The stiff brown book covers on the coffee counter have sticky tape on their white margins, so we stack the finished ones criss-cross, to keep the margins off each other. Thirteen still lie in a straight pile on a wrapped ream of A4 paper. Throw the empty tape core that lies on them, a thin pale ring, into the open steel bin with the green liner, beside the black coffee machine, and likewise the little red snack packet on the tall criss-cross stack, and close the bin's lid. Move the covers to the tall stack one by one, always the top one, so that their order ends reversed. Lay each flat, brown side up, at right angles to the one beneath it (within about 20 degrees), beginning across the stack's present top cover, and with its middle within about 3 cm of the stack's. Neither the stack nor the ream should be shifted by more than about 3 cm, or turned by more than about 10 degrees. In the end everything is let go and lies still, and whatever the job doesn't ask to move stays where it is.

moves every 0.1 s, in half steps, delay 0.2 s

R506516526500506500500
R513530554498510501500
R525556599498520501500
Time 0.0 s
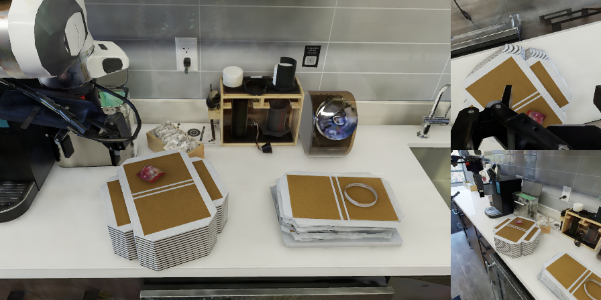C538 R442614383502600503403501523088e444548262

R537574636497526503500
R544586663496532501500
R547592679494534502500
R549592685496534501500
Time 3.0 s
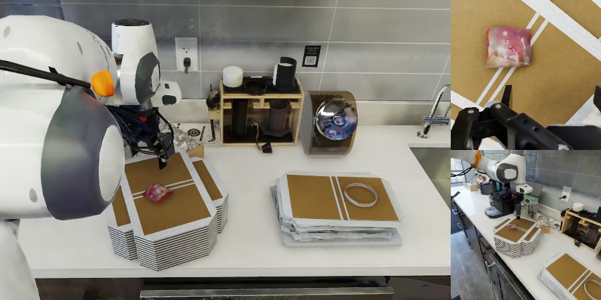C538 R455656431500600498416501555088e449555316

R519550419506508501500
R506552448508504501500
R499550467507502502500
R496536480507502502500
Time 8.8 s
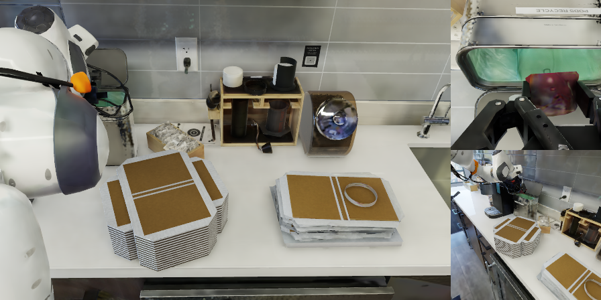C538 R403633483491577563401498488053e440565331

R497490521
R498486510
R501486504
R501488502
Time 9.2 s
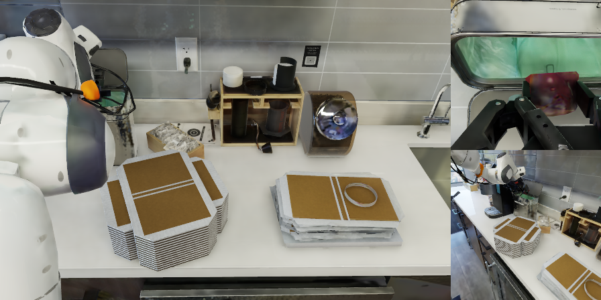C538 R403635489490577563401498488053e439570336

R501496502
hold
R503504500
R502504499
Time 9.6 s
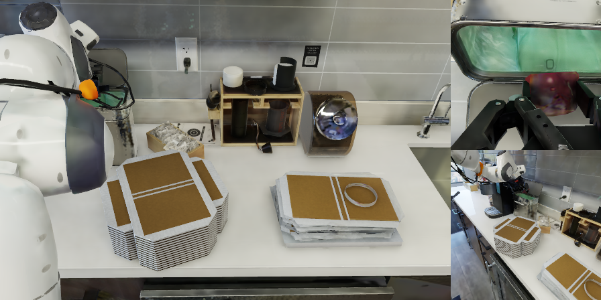C538 R402633490492577563401500487053e439570336

hold
hold
hold
hold
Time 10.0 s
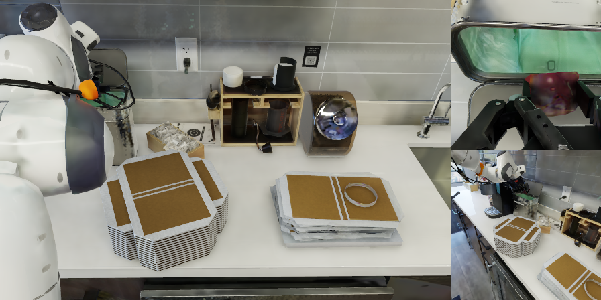C538 R403633490492577563401500487053e439570337

hold
hold
hold
R500500500500500500524
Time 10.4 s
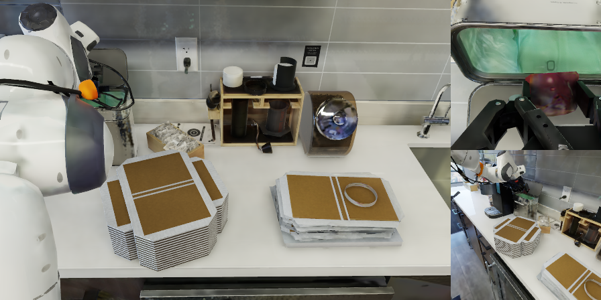C538 R403633490492577563401500488053e439570337

R500500500502500499524
R500500500502500499524
R500500500500500500516
R499498498501500502507
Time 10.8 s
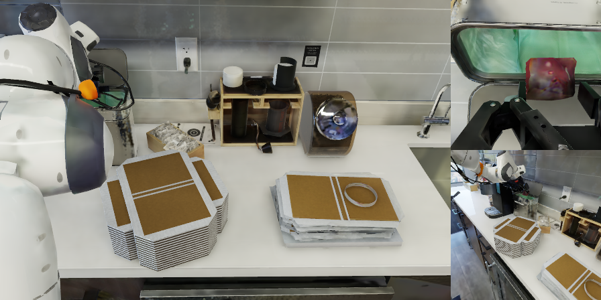C538 R403633490492577563401500488065e439570337

hold
hold
hold
hold
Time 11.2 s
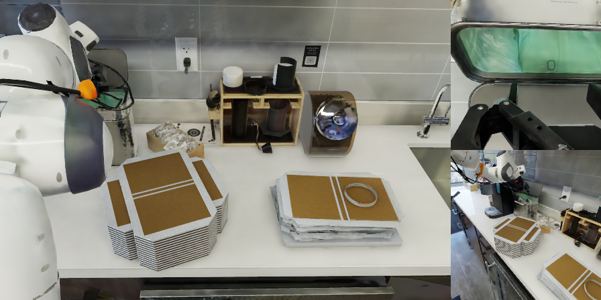C538 R403633490492577563401500488077e439570337

hold
hold
hold
hold
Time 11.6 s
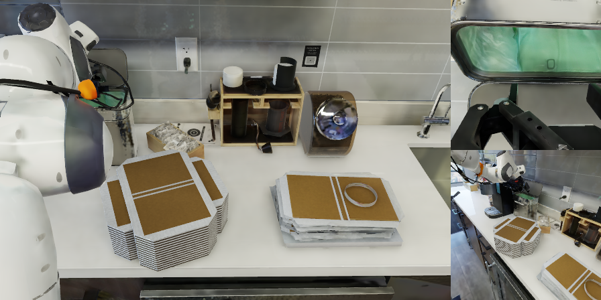C538 R402633490492577564401500488077e439570337

hold
R504490471
R508478444
R516466406
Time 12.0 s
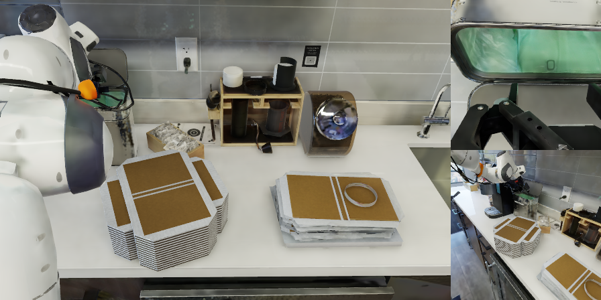C538 R402633490492577564401500488076e439569336

R526454377497502500500
R571460366493510501500
R614468364490518503500
R660484383485526504500
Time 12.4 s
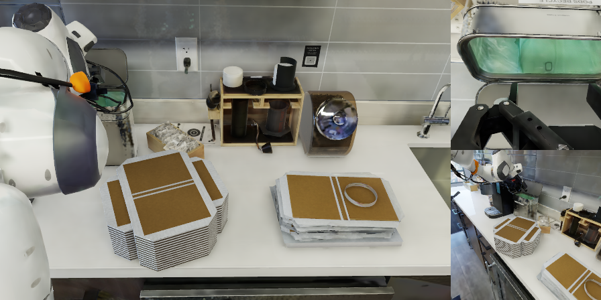C538 R404629481492576564401500489076e440563328

R689498398484530506500
R700508412483532504500
R699512421481530503500
R691510427480530504500
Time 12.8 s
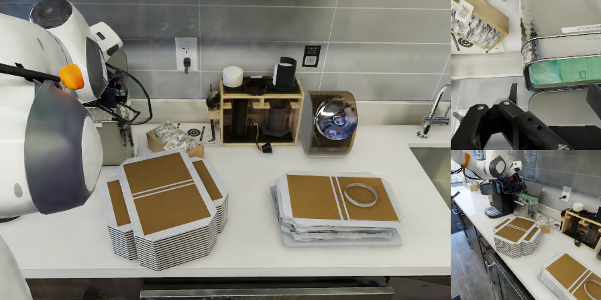C538 R428626466499579561400496503076e445554314

R686506429481528505500
R684504433481528505500
R684504436481528505500
R683508439482526507500
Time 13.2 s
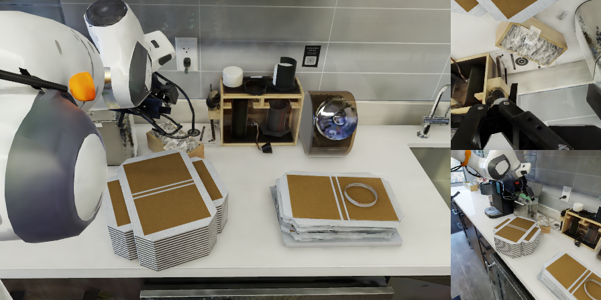C538 R460628456508584554403495523076e449551307

R681510443484524506500
R681514446484524506500
R681516452484522506500
R681520459485520507500
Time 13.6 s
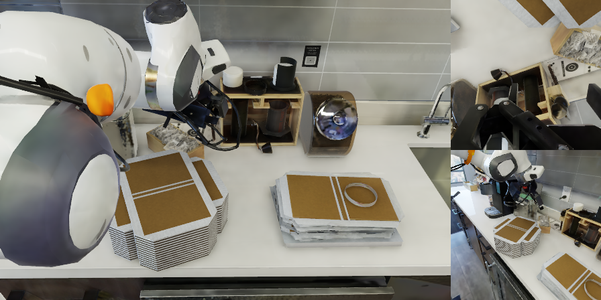C538 R491630446515588545409495540076e453550304

R685524466485518507500
R687532472487518506500
R688538476487516506500
R688542479487516506500
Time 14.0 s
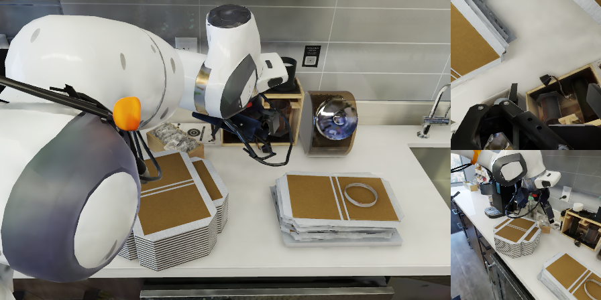C538 R520633435518591537416495554076e458551306

R691542482487514506500
R693542483488514507500
R696542483488514507500
R697544484489514506500
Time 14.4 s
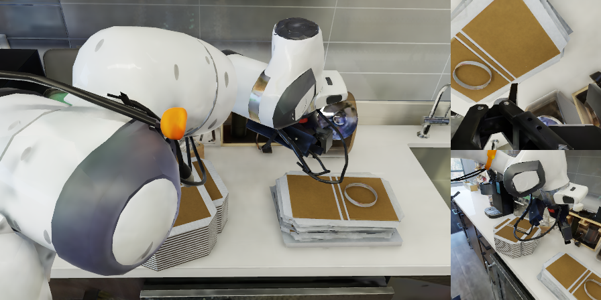C538 R549639426521593529423497564076e466556312

R699546486489514506500
R674566496489512506500
R650586503491508505500
R601598518493502504500
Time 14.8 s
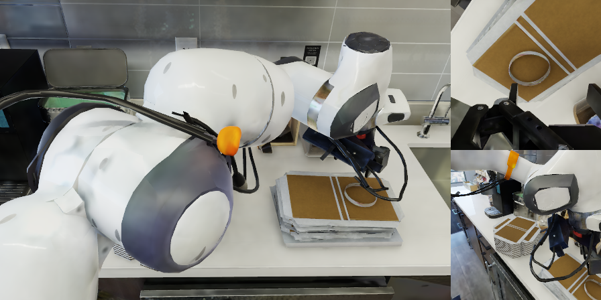C538 R578644418521595522432498573076e478565320

R559600527
R527568532497494503500
R510534534501492502500
R506506532503492500500
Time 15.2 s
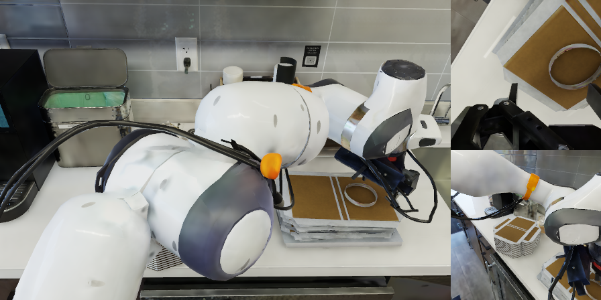C538 R593658415521596517436501577076e488576327

R503496526503492500500
R502496524503492500500
R499500521501492502500
R500504518501494502500
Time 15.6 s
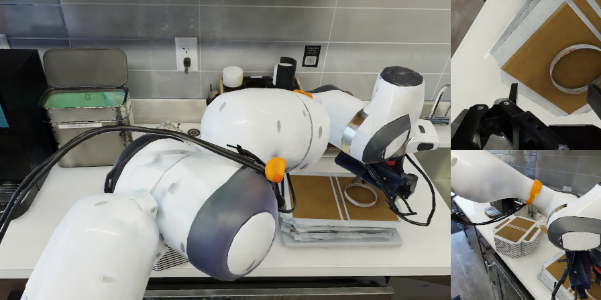C538 R594661416521596517436501577076e490579328

R499506514
R498506507
R498504501
hold
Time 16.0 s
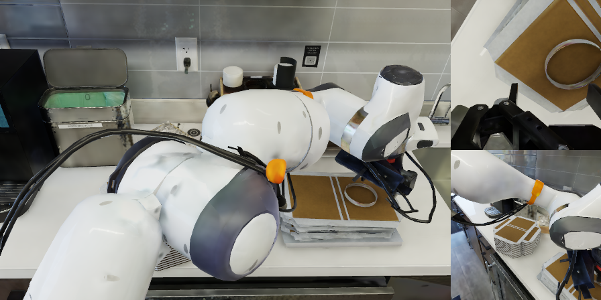C538 R595661419521596518434500575076e490580329

R500498497
R499496496
R500498497
hold
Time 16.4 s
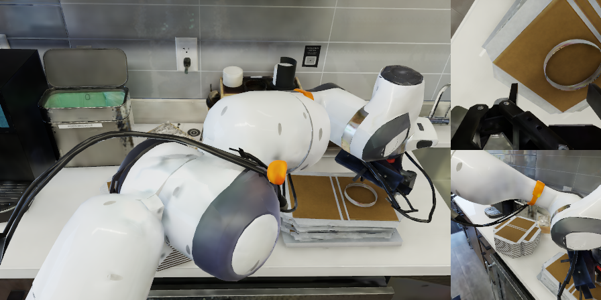C538 R595661419520596518433500575076e491581329

hold
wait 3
R499524498500500500460
R502550499500500500460
R504564499500500500460
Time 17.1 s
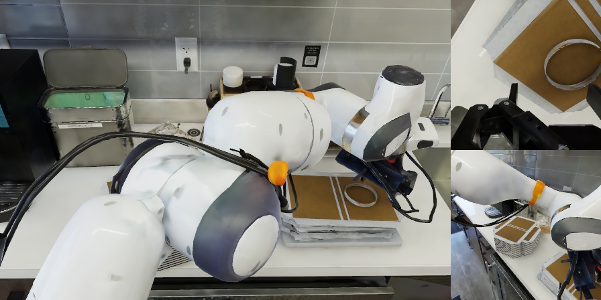C538 R595661419520596518433500575075e491582329

R507568499502500499468
R508556501502500496478
R507542502502500496489
R505522503
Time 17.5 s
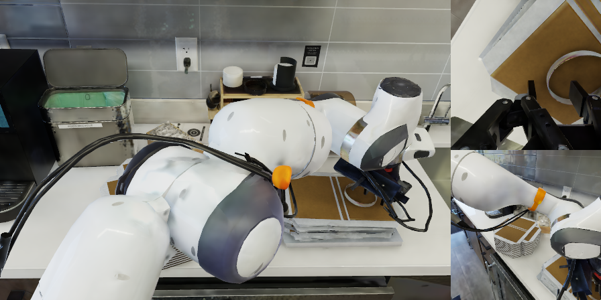C538 R594669418519597517433500575037e492584330

R503510503
R503504503
R504502502
R504502502
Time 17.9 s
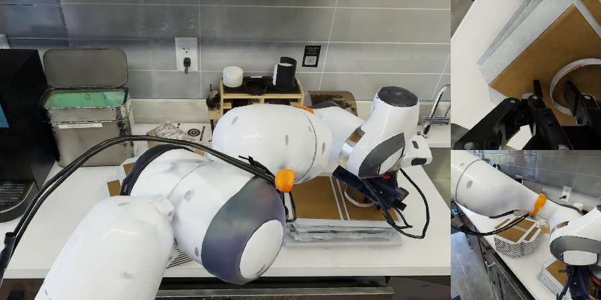C538 R595672418519597517433500575031e493585331

R504502502
hold
hold
hold
hold
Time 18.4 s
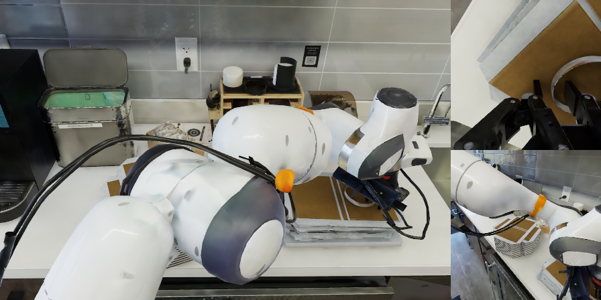C538 R595673419520596518433500575031e493585331

hold
R497498500
R497498500
R497498500500500500470
R497498500500500500470
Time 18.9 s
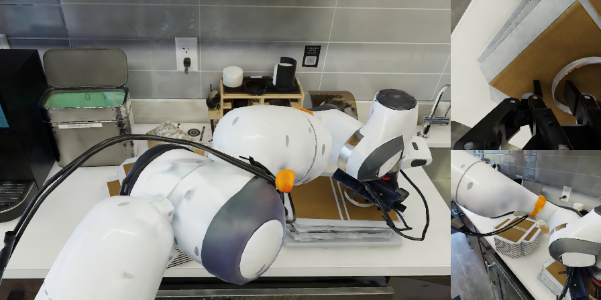C538 R596673419521596518433500575031e493585331

R496498498500500500473
R497498497500500500483
R499498498500500500494
hold
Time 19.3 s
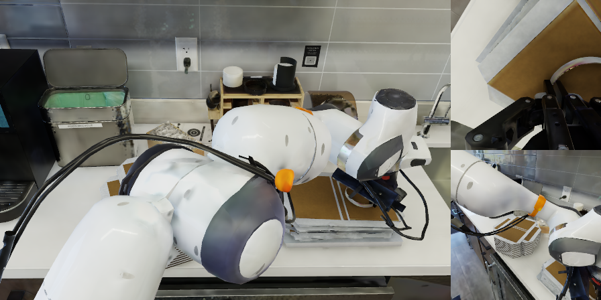C538 R595673419521596518433500575005e492585331

hold
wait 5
R502472499
R502444499
R493404501
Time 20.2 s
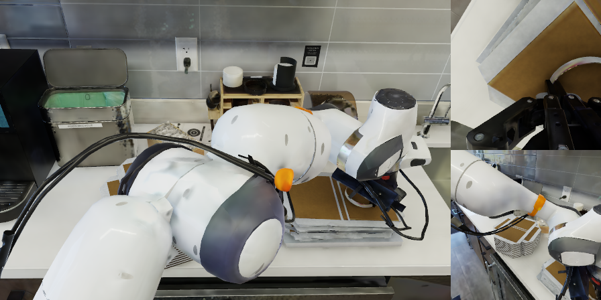C538 R595672419521596518433500575004e492584331

R487374500
R444368510500492500497
R406376521502486499497
R358408532503480497497
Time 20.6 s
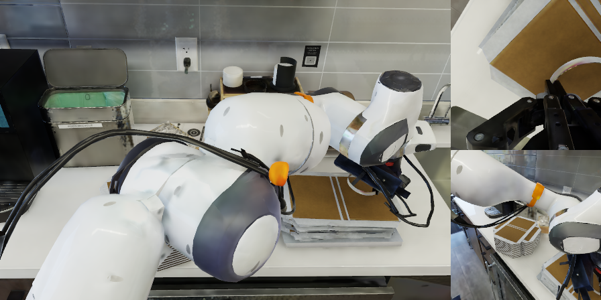C538 R594660420521596521433499574004e490580329

R323436535504474499497
R306454536505472496497
R302460531506470495497
R304462527508470494497
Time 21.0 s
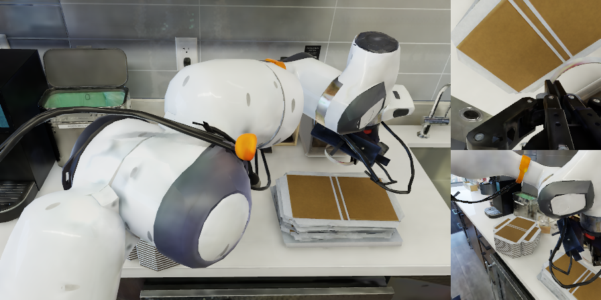C538 R575644428519594527426496567004e480569324

R307458527508470494497
R311458526508470491497
R316456528508470491497
R318460531510472490497
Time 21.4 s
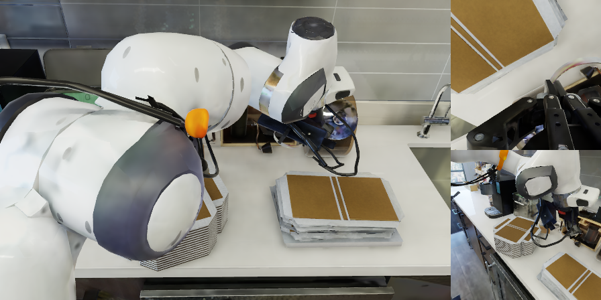C538 R545638437515592535416493554004e468559317

R322462533510472490497
R325466536511472491497
R327470539511474491497
R330474542511474491497
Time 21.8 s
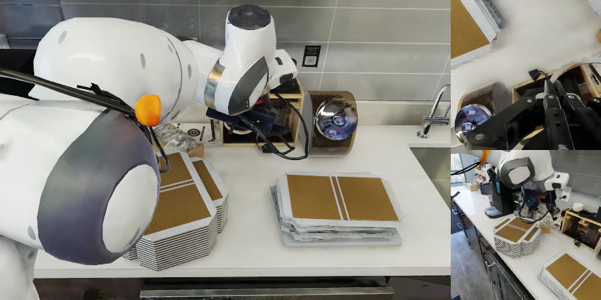C538 R515632444511590543408493539004e459553310

R331478544511476491497
R332482548511476491497
R333484550512478493497
R335486551512478493497
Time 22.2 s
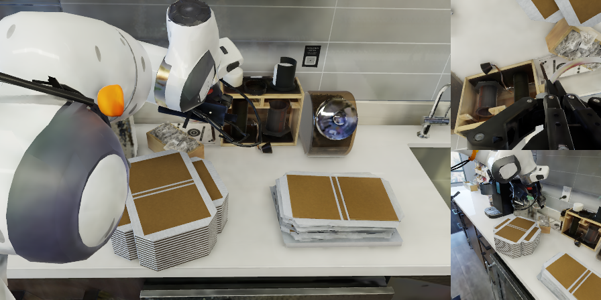C538 R486629450506587550403493523004e453551306

R334488554512478493497
R337490557512478493497
R336492563513476494497
R336494568513476494497
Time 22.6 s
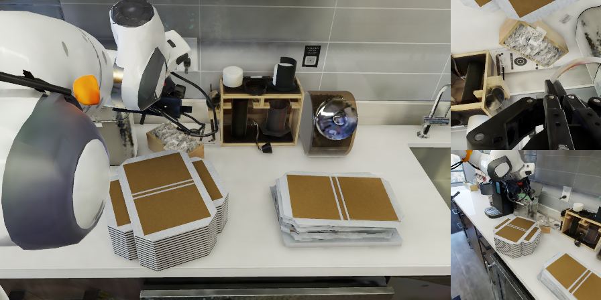C538 R459627457501583555400495508004e449550306

R334496575512476495497
R341496587512478495497
R347498598513480497497
R387508614512488498497
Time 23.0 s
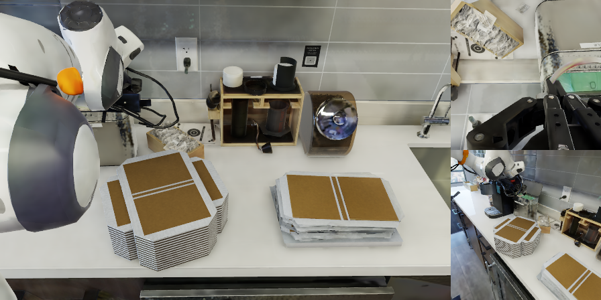C538 R432626462494580560400498493004e445552310

R423520626507494499497
R462528633
R486532634
R498532626
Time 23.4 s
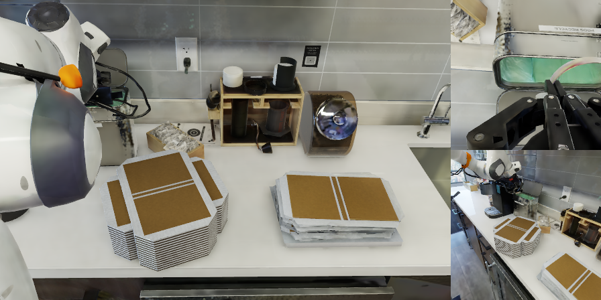C538 R413627472489577562401500483004e443557319

R500530619
R500518591
R502510566
R506502545
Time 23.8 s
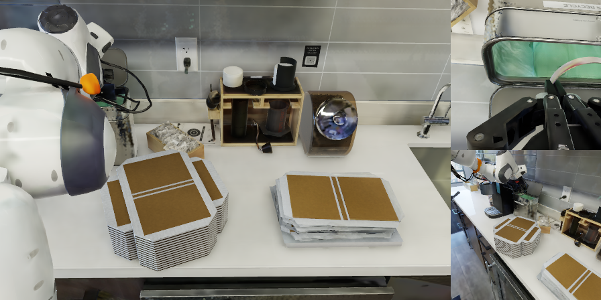C538 R411632485488577563402499483004e442565331

R508498532
R510498525
R511500522
R508500522
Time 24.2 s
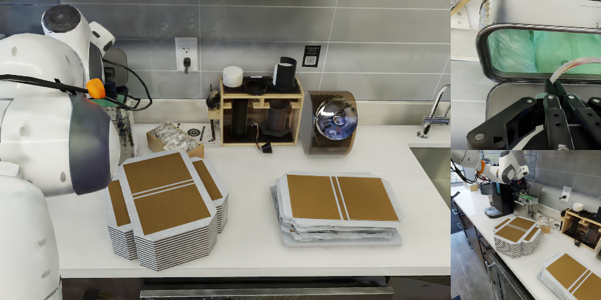C538 R410633489488577563401499483004e442568335

R505496519
R500494513
R499494506
R500494500
